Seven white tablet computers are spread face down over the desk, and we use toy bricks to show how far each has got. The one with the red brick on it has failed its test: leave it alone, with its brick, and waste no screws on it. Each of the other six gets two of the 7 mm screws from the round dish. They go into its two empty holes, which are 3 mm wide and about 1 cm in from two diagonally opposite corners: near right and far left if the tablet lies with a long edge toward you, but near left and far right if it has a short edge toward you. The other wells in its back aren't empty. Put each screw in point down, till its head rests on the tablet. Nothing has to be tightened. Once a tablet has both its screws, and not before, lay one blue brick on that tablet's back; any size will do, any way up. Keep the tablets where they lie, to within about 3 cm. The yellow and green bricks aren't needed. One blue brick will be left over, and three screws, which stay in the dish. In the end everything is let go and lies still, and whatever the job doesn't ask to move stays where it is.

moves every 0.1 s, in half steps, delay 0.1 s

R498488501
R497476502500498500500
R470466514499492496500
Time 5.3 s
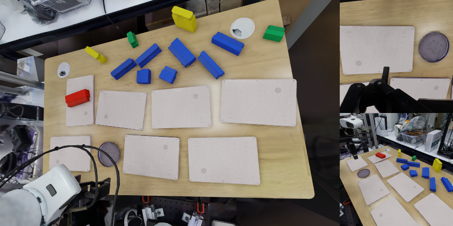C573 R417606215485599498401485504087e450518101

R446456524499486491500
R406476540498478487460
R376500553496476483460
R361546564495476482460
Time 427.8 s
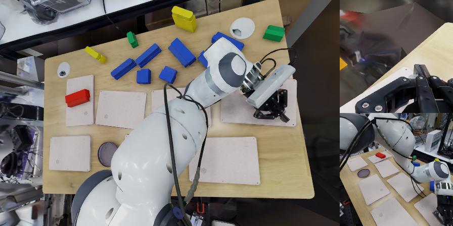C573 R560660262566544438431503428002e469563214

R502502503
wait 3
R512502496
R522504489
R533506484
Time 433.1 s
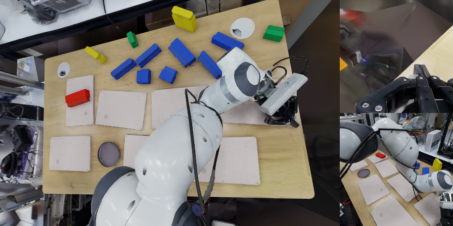C573 R570669257566544439431503428002e474569214

R500494500499500498508
R497492500499500498514
R494492502
R494490502500500500526
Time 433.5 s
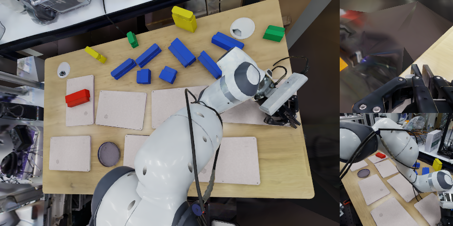C573 R570668258566544439431503428017e474569214

R492490503500500500521
R494492502500500500519
R493492500499500498511
R494492499
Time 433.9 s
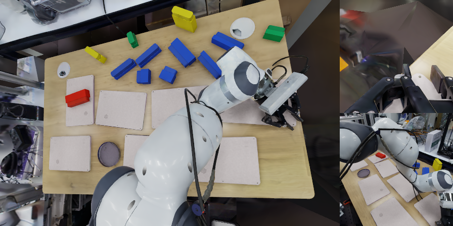C573 R570668258566544439431503428037e474569214

R494492499
R494492499
R497492500
R499494498
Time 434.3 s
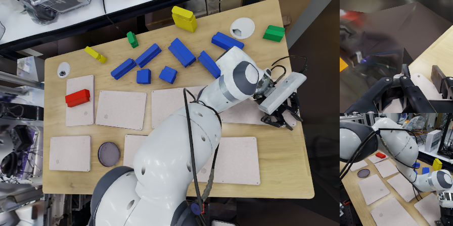C573 R569668258566543439431503428037e474569214

R500494497
R500494497
R500494497
R500496497
R500496497
hold
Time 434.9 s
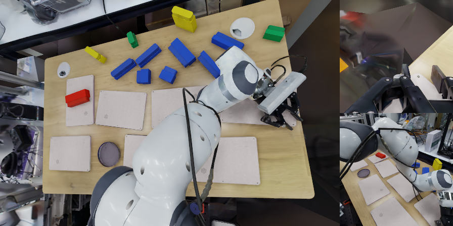C573 R569667258567543439431504428037e474569214

hold
hold
hold
hold
hold
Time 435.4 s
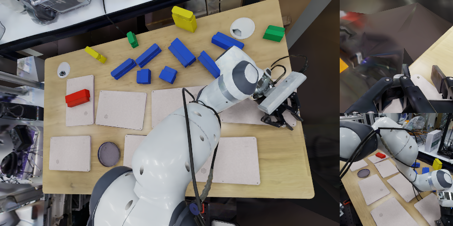C573 R569667258567543439431504428037e474568214

hold
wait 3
R501488502
R500476503501500502500
R493446507506500508500
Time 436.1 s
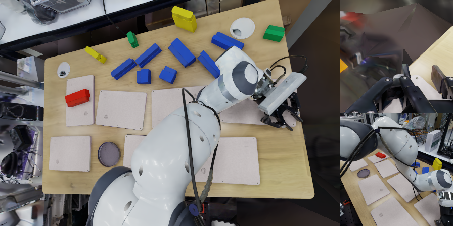C573 R569666258567543439431504428037e473566214

R485424513511500512500
R455410537522500524500
R424408559530502535500
R390426583537502545528
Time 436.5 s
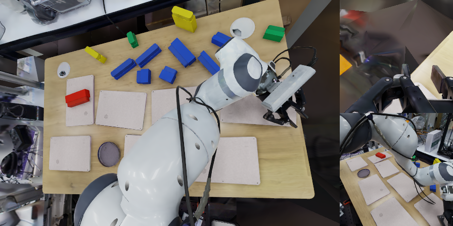C573 R566654263564550442430506428037e472558211

R371444598541500547528
R364466606541500547525
R363484611538500547515
R365498615537500545506
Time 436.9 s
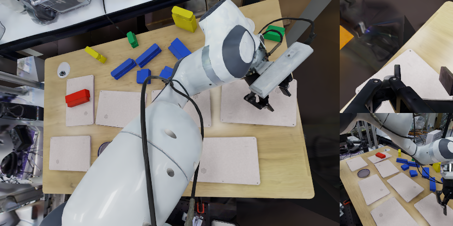C573 R543644280549575456428506430065e469547206

R370506621537500545500
R375512628537502545500
R377514631537502545500
R380520631539502546500
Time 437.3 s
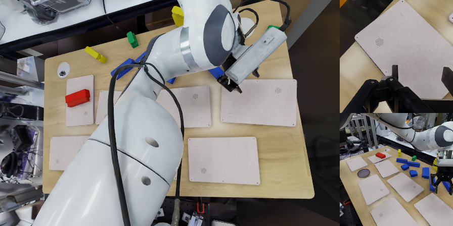C573 R524643294535588469427505432065e468545206

R382528635539502546500
R396542623538502544500
R409552613536502543500
R435558592531502537500
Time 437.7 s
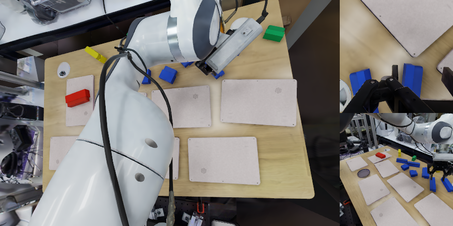C573 R505645310517598486425503434065e468547206

R457560574526500533500
R478554555520500525500
R489550540517500520500
R496542530512500516500
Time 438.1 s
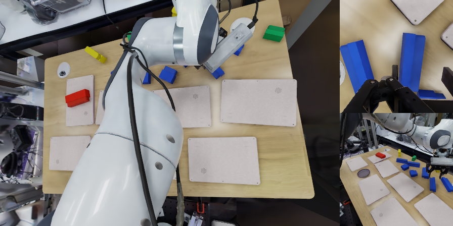C573 R499652318506600496424502435065e470549207

R498536521509498513500
R498528518507498510500
R500524517507498510500
R499518516504498509500
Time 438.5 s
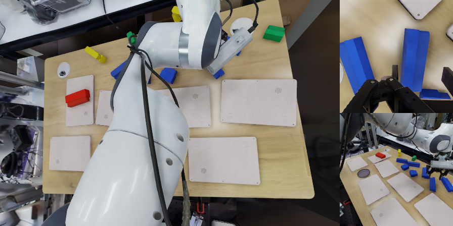C573 R499655318504600497424502435065e471551208

R500516514504498509500
R502516516504498509500
R502516516504498509500
R503514515505498507500
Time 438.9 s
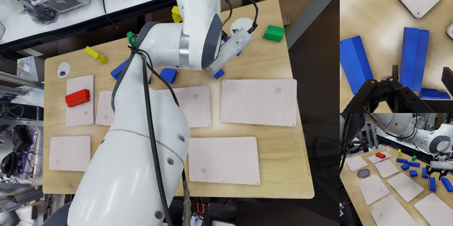C573 R499656318502600498424501435065e472551208

R503510515
R501504512
R499500508
R499498506
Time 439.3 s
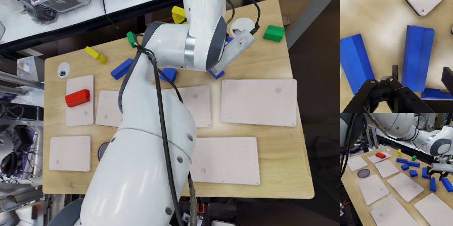C573 R499657320500600500424500435065e473553208

hold
hold
hold
R499500496
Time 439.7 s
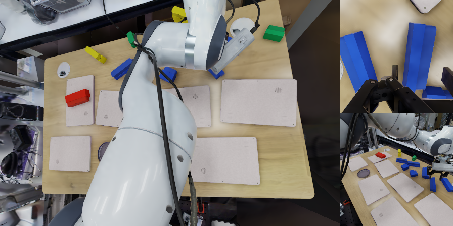C573 R499657321500600500424500434065e473553209

R499500496
R499500496
R499500496
R499500496
R499500496
R499500496
R498506497
R495512496
R496534498497502500500
R496554498
R500562500
R503562505
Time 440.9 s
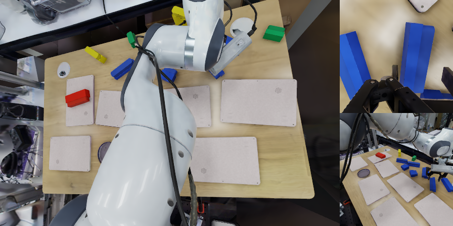C573 R498663319499600498425498434065e473555210

R507550510503504498500
R508536511505506497500
R508524514505504497500
R508516514505504497500
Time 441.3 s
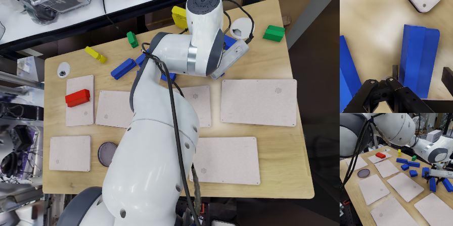C573 R497670319499600498425498434065e473558211

R506510513505504497500
R506508513504504495500
R508504511502504496500
R508504511502504496500
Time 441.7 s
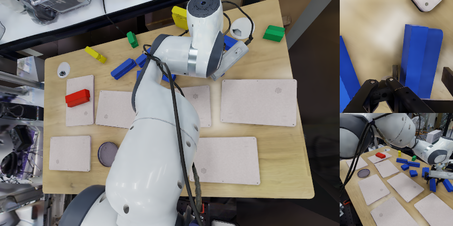C573 R497671319499600498425498434065e473559211

R508502511503504498460
R508502511503504498460
R507502510503504498460
R503502508502504496460
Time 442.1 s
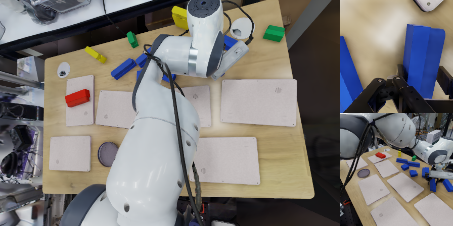C573 R498671320500600499424499435039e473560212

R501502504500502497460
R501502502502500499463
R501502502500500500463
R502502499500500500463
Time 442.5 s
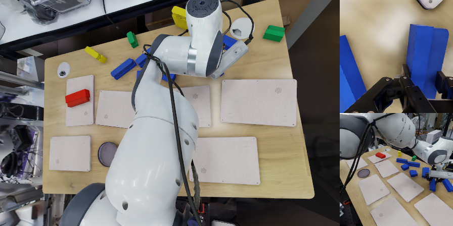C573 R498671320500600499423500436037e473560212

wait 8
R502488499
R503476498
R514448488500502500490
R521422478500504500490
R551406444500508500490
R574400411497510500490
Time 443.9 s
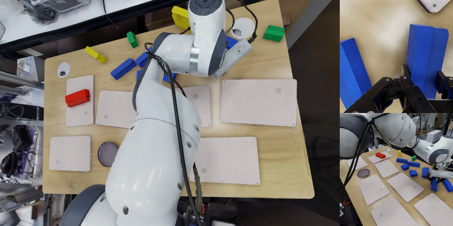C573 R504665320501600502421502438037e475555209

R597416373494512502490
R608432351495512503490
R609454342496510505490
R605470343499510506490
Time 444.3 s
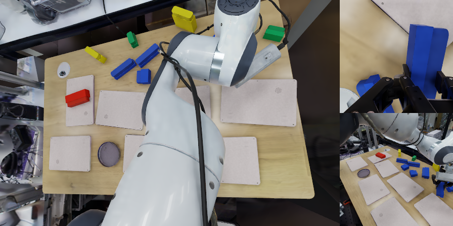C573 R522658305502600499417502444037e480547202

R588486357501510504490
R574496372501508504490
R547506401501506504490
R529510426502506503490
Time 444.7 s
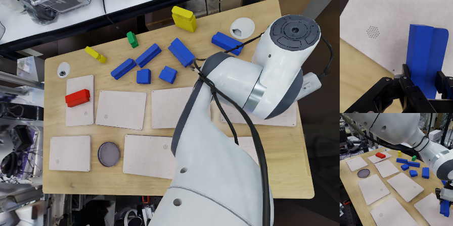C573 R539660287502600498414501450037e485541195

R508512453503504505490
R494510470
R487504482
R485502489
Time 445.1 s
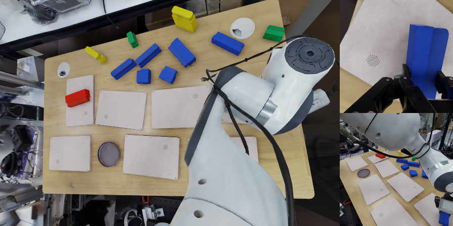C573 R542664281502600498412501452036e486541193

R487498492
R488498494
R489496495
R490494497
